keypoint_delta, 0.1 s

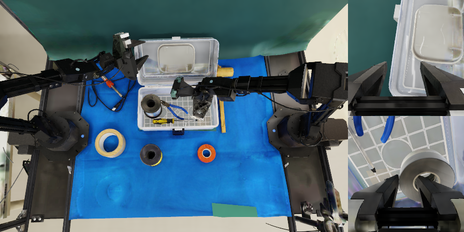R 105 847 277, 1 100 -1, 28 0 96, 23. L -113 681 441, 72 38 58, 14 75 -65, 43. Camera 890, -1 96 27, 100 1 0

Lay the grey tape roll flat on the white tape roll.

R501502499497500482507500518 L526492527490514499503501498
